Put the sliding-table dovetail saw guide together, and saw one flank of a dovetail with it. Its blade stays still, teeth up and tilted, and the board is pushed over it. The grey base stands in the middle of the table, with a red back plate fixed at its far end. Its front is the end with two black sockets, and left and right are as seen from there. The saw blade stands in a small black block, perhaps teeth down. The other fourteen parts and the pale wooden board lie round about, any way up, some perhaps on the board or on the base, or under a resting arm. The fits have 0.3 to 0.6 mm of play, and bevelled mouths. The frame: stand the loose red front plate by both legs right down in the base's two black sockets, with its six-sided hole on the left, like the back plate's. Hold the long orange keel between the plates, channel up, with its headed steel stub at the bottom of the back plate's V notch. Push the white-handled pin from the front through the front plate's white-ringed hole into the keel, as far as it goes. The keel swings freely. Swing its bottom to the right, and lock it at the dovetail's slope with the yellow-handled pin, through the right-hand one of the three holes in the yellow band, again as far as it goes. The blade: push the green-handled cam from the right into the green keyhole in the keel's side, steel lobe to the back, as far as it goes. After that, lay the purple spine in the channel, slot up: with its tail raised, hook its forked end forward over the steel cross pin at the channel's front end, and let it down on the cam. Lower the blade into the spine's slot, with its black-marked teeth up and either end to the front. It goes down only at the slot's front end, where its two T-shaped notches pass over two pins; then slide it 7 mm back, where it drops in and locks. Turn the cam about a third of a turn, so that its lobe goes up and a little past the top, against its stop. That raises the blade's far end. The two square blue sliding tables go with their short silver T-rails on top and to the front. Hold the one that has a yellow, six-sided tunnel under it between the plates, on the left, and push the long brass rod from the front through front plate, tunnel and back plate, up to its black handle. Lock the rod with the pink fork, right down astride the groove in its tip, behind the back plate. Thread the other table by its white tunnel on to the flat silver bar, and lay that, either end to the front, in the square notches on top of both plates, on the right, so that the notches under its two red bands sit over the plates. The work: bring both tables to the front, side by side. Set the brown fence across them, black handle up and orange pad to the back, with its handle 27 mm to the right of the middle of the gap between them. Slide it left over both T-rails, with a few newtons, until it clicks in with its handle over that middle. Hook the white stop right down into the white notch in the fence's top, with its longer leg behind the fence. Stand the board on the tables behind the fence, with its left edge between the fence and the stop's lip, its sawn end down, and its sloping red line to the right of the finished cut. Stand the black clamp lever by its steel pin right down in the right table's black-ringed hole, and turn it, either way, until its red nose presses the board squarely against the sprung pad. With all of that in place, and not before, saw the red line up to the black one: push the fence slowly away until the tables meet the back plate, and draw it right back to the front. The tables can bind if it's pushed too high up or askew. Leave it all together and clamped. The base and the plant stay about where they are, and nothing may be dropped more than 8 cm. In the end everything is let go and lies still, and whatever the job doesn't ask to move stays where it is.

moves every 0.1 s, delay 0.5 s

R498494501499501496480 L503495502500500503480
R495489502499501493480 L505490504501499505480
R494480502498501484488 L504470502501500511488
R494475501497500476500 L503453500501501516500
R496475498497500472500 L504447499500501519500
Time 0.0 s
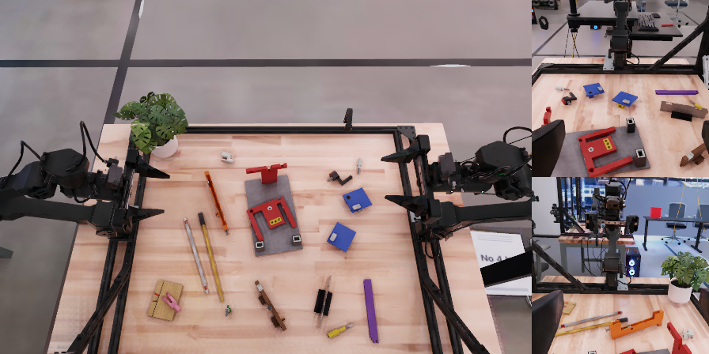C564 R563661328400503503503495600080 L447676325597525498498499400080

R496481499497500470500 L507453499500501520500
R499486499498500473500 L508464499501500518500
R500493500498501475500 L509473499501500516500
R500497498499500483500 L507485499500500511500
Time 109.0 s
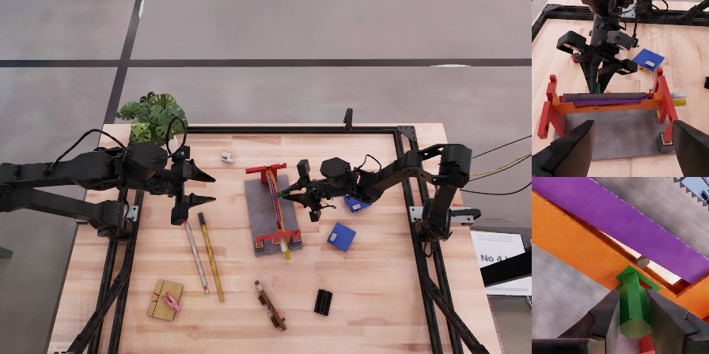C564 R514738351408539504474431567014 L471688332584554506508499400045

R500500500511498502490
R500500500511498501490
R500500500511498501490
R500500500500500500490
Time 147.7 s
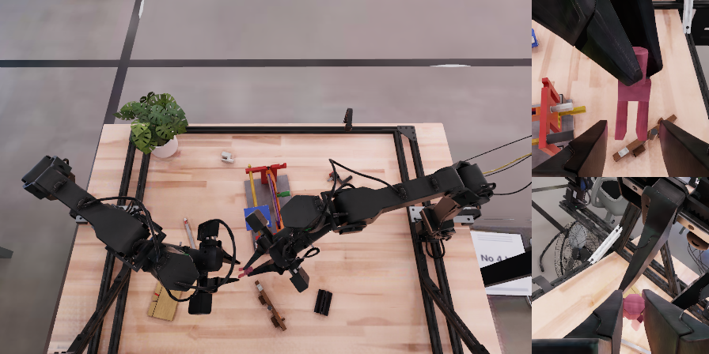C564 R492680283421542455440468574011 L486686284576565498497499400031

R480522559493526489490 L494502555499498498500
R483523561492527489490 L490503556499497496500
R487522563492527490490 L485506554500497495500
R491522564493527491490 L481507554501497495500
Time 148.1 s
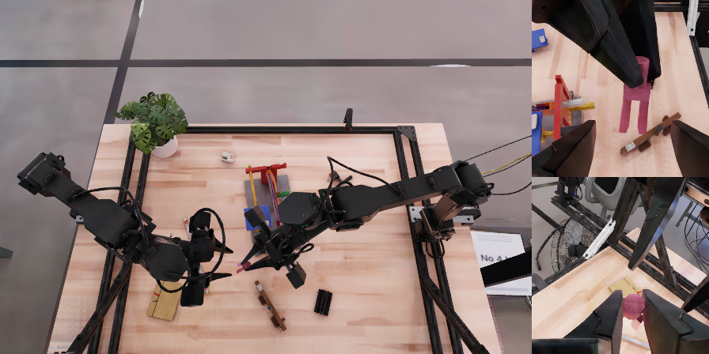C564 R490682288420544459445471578011 L483683289577564499499498400044

R495522564493528492490 L480507547502498494500
R498522564493528493490 L480507540503498494500
R502521565494528493490 L485506526503499496500
R505520565494528494490 L490504516501499497500
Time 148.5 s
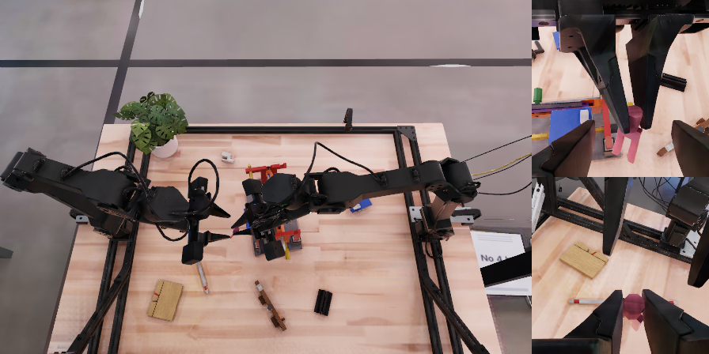C564 R483691311417554484473486595011 L480685311579561500503496400045

R510520563495528495490 L495502506
R512519560495528496490 L498500502
R512515550496523497490
R512512540497519498490
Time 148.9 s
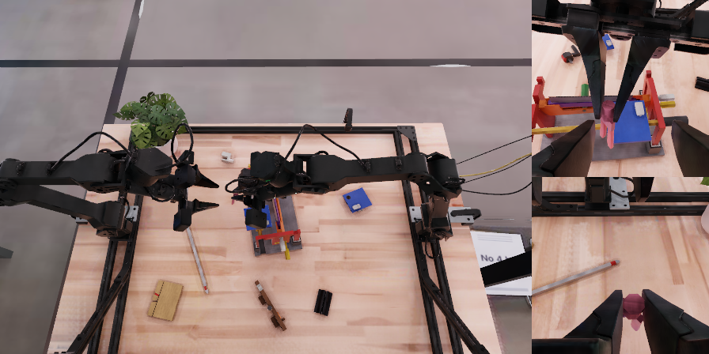C564 R481700337423563511510495599011 L473687329583555505507499400045

R507512522499510499490
R502512508500504500490
R500510500
R500506500
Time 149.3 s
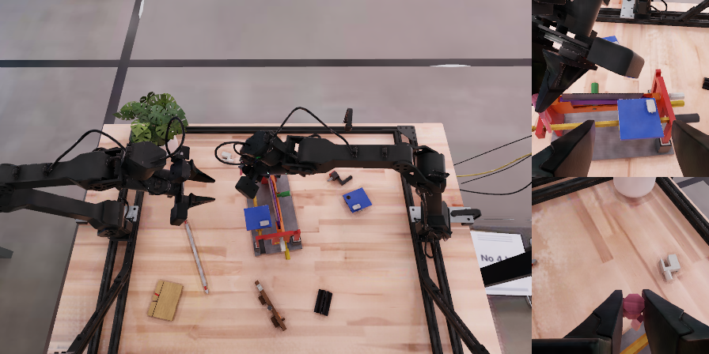C564 R485707362436569534547500588011 L471688332584553505507499400045

R500503500
hold
hold
hold
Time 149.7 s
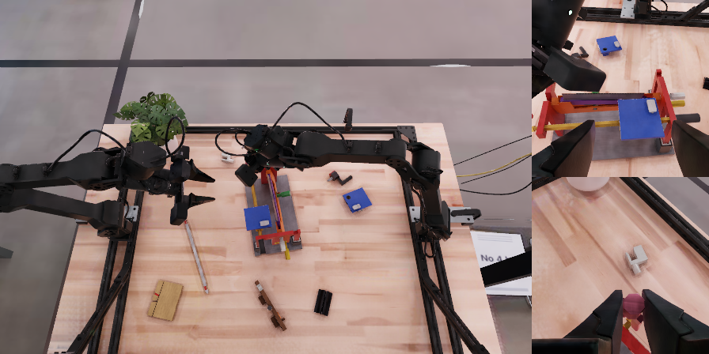C564 R488712370442570541558500581011 L471688332584553505507499400045

hold
R499503500498501499490
R499507500497502498490
R500509501498501498490
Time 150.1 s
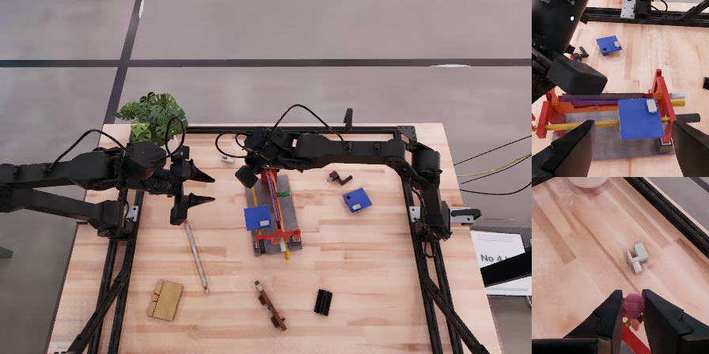C564 R488713369442570541558500581011 L471688332584553505507499400045

R500509500
R500509500
R500509500
R499508500
R500509500
R500509500
